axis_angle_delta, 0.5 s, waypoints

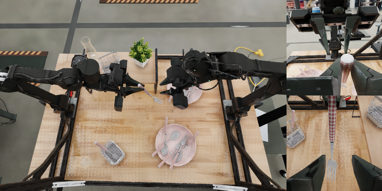R -2 -49 329, -1 75 -66, 100 0 0, 33. L -10 34 353, -4 -98 -18, -100 4 0, 11. Camera -271 9 910, 38 3 -92, 2 -100 -2

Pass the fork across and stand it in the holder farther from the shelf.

right position: -11.2 -3.5 -10.6; rotation: -0.72 -0.20 0.67 35.4; gripper: 3.4
left position: -12.9 14.1 1.2; rotation: 0.02 -0.02 -1.00 22.6; gripper: 0.0
